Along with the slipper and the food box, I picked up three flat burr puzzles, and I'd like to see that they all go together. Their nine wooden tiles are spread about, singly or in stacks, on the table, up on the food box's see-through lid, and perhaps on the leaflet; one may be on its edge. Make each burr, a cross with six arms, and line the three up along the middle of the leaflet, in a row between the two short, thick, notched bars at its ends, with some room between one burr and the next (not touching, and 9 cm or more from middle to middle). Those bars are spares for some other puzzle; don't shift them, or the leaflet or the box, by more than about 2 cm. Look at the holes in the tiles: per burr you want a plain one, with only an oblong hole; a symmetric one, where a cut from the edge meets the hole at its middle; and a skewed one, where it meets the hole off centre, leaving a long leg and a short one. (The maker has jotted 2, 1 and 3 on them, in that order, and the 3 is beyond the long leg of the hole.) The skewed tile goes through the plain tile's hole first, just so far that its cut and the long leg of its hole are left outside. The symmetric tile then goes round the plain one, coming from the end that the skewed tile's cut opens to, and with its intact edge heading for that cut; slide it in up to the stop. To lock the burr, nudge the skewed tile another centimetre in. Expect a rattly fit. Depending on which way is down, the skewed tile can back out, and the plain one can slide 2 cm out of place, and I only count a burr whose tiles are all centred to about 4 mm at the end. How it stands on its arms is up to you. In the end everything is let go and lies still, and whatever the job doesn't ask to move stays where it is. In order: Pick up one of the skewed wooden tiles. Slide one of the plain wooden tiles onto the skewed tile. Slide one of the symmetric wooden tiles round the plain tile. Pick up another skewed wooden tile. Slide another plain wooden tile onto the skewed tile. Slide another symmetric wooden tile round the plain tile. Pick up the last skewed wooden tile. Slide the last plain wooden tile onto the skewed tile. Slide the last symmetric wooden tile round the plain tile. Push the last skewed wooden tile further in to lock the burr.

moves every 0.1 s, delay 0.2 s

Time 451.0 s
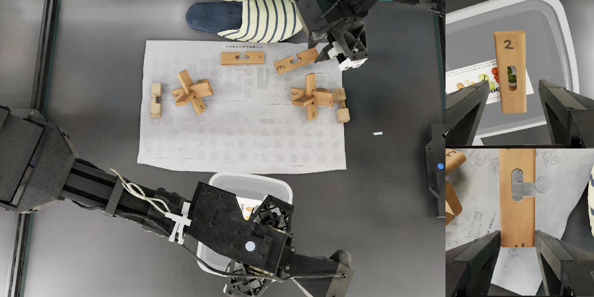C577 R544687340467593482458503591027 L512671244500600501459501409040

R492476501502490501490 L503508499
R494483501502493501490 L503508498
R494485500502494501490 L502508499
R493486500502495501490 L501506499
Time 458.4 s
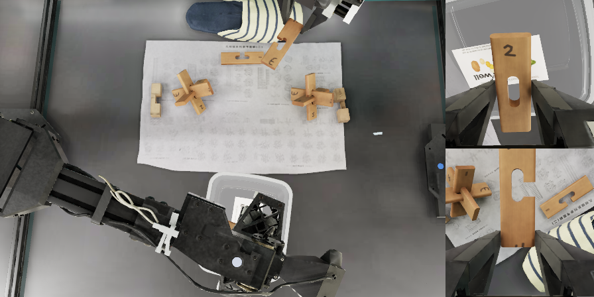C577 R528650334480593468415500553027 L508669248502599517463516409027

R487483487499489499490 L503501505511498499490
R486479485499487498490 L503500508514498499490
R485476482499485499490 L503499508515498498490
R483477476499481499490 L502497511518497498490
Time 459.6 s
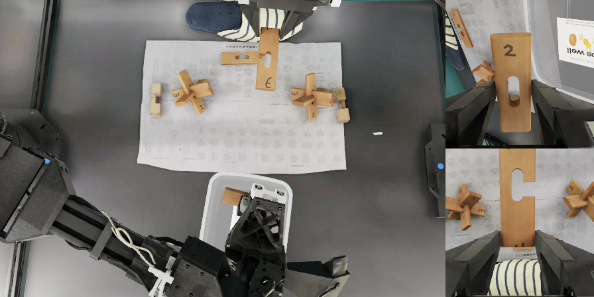C577 R516629318497593463400500510027 L511657265508572569476569431027

R499505499 L504490526525496496490
R499505498 L504490527524496496490
R499503499 L503492528525495497490
R500503500 L503493529525495497490
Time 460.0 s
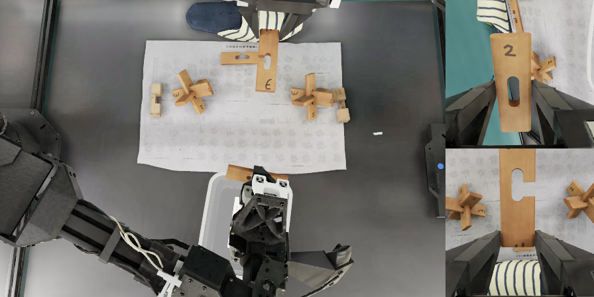C577 R515630318497593463400501509027 L512650274508550586483586451027

L503495530526495497490
L503495529525495497490
L502499518518497498490
L502500515517497498490
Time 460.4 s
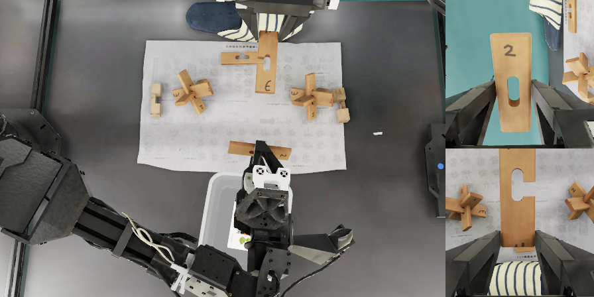C577 R515630318498593463400502509027 L513646283506528596489595472027

L502500514517497498490
L501502513517497499490
L501502513516497499490
L501503511515498499490
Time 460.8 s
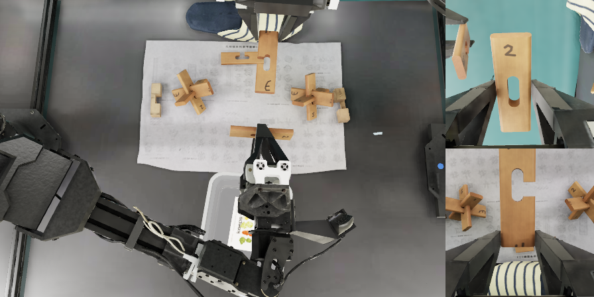C577 R515630318498593463400502509027 L514643289503511599494599489027

L501503509514498499490
L501504508513498499490
L501505505510498500490
L501505505511498500490
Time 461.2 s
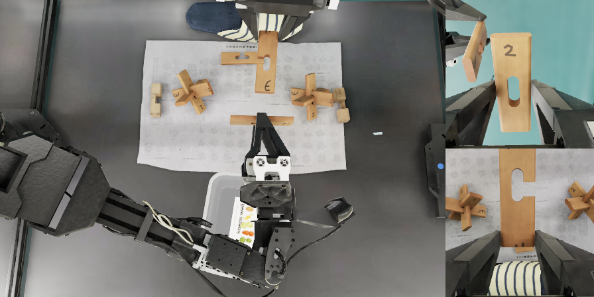C577 R515630318498593463400501509027 L514641293500497600496600503027

L501504506513498499490
L501506505511499499490
L501507502507500500490
L501507500504500501490
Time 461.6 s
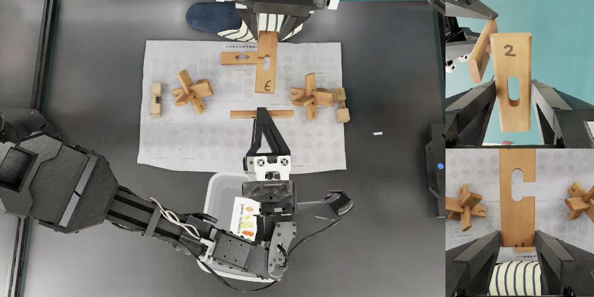C577 R515630318498593463400501509027 L514640295497485599498599515027

L501508498503500501490
L501507499503500501490
L501507499503500501490
L501505499
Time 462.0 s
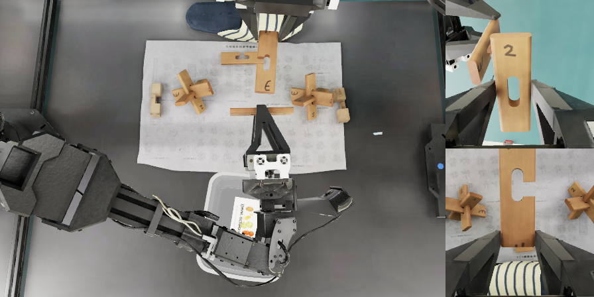C577 R515630318498593463400501509027 L514640296497484599498599516027

L500503499
hold
hold
hold
